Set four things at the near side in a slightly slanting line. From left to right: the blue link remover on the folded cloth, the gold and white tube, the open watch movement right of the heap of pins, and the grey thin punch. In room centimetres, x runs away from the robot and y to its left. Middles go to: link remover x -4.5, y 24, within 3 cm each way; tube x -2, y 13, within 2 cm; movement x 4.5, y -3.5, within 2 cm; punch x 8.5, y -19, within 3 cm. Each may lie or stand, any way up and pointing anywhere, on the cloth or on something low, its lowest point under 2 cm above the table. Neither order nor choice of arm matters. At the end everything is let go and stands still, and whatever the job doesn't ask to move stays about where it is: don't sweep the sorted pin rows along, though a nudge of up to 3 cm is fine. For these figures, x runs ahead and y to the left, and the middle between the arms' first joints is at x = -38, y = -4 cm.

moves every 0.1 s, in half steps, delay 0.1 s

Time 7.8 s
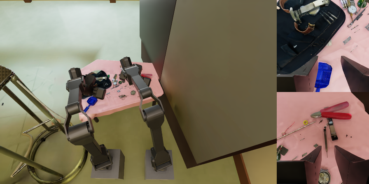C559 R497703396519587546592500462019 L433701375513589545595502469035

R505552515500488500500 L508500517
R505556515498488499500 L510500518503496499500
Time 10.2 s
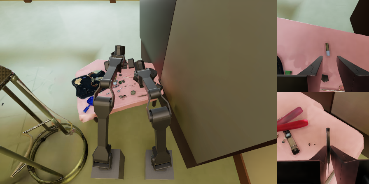C559 R518708391531587538577500436004 L468703429492577563599500513022

hold
hold
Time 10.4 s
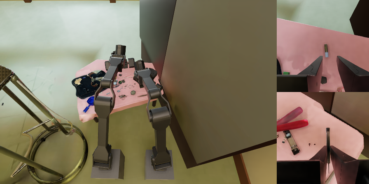C559 R518708391531587538577500436004 L469703430491577563599500514022

hold
R519510495500512500497 L495518516500498500500
R539522493500522500497 L493534531500494500500
R538538500500516500497 L489548540500492500500
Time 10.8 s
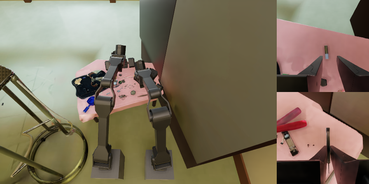C559 R520709391533587537575500433004 L468705432491577563599500515022

R525550506 L491552541501494498500
R512542507 L491548534
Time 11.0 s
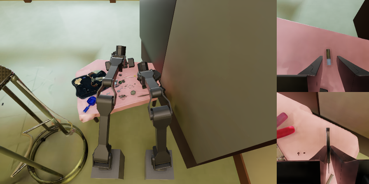C559 R524713391535587535570500429004 L467710435489577562599500517022

R508528502 L494544525
R503512502500502500515 L497530517
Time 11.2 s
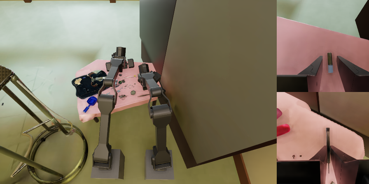C559 R525717391535587535571500430004 L466715438489577562598500518022

R502504501500500500515 L498520511
R500500500500500500514 L500508504500498500478
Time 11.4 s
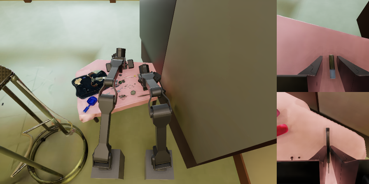C559 R525718391535587535571500429013 L466718440489577562598500519022

L499504502500498500478
L500502500500500500492
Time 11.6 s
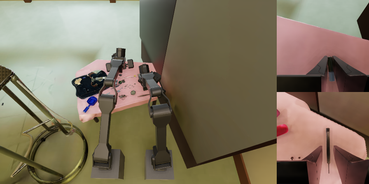C559 R525718391535587535571500429017 L465718440488577563598500519006

L501504498
L502488492
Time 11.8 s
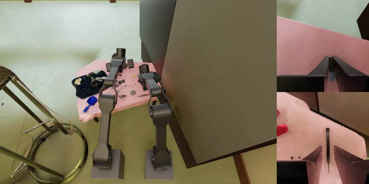C559 R525718391535587535571500429018 L466718441488577563598499519005

L502472485
L504456479
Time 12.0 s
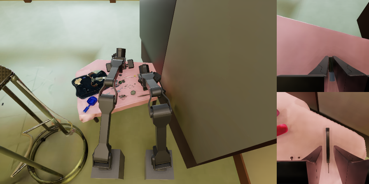C559 R525718391535587535571500429018 L466718439488577562598500519005

L504442479
L501462487
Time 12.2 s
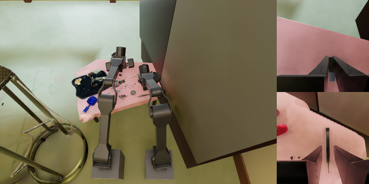C559 R525718391535587535571500429018 L467711437489577562598500518005

L500486496
hold
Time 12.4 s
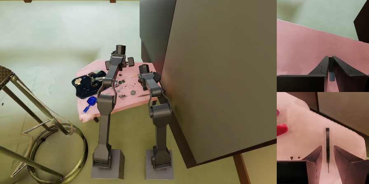C559 R525718391535587535571500429018 L467709436489577563598499518005

hold
hold
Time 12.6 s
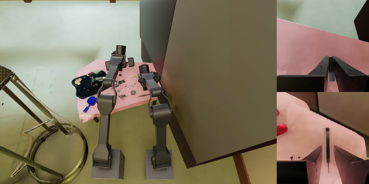C559 R525718391535587535571500429018 L467710436489577562598499518005

hold
R496478495 L495498478
R492456490 L488500458
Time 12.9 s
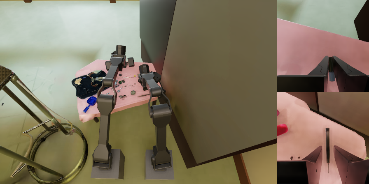C559 R525717391535587534571500429018 L467710436489577562598500518005

R486428484 L484502434
R482412480 L480500422
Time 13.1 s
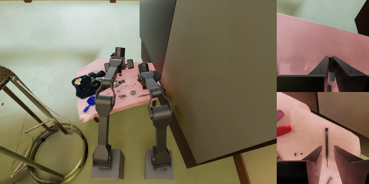C559 R523710390535587534571499429018 L465709429488577562598499519005

R484420481 L477502404
R488438485 L472502392
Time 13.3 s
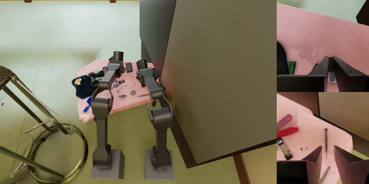C559 R521701388535587535571500430018 L462709419488577563598500519005

R495470492 L470506381
R498490499 L470504381
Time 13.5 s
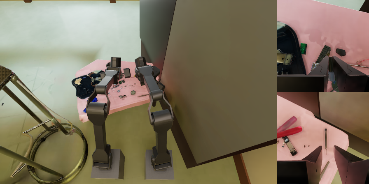C559 R521698387535587535571500430018 L460709410488577563598499519005

L471502379
L471502379499500502496
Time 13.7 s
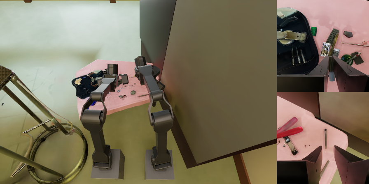C559 R521697387535587535571500429018 L457709398488577563598499519005

L472502382
L471502386
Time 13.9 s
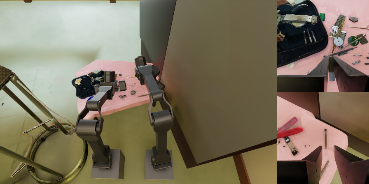C559 R521697387535587535571500429018 L454709386488577563598500519005

L473514406
L477524423
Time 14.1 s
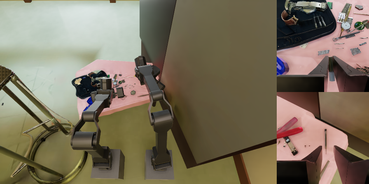C559 R521697387535587535571500429018 L451709375488577563598500520005

L486538461
L491546492
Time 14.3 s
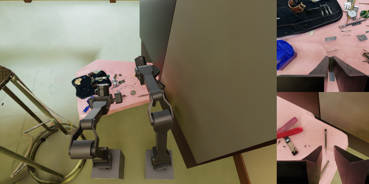C559 R521697387535587535571500429018 L449713368488577563598500520005

L495534509
L498524508
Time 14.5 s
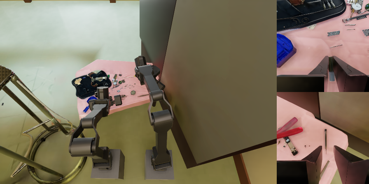C559 R521697387535587535571500429018 L448717368488577563598500520005

L500510504500500500516
L502504501500500500516
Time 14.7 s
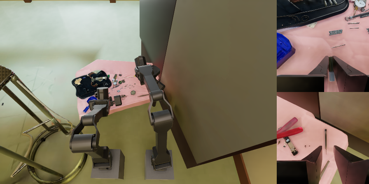C559 R521697387535587535571500429018 L448718369488577563598500520006

L502500501500502500514
hold
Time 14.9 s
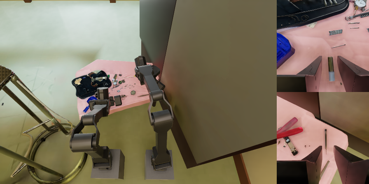C559 R521697387535587535571500429018 L448718369488577563598500519020

hold
hold
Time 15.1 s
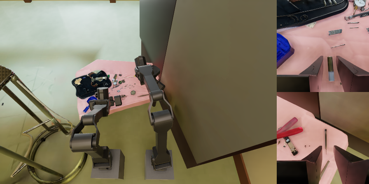C559 R521697387535587535571500429018 L448718369488577563598500519020

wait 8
L502478489
L503458480
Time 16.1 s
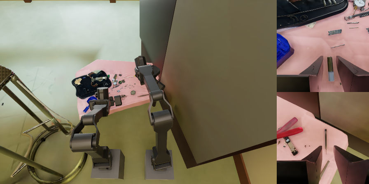C559 R521697387535587535571500429018 L448718369488577563598500519020

L505430473
L508414465
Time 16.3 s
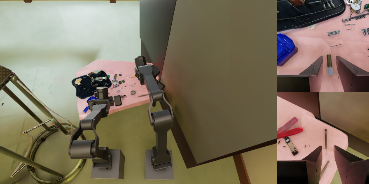C559 R521697387535587535571500429018 L449711366489577563598500518020

L507424469
L504442474
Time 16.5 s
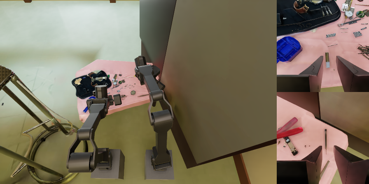C559 R521697387535587535571500429018 L450704363489577563598499518020

L503472488
L500490496
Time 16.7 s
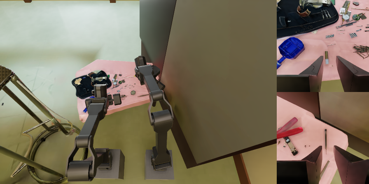C559 R521697387535587535571500429018 L450699361489577563598499518020

hold
hold
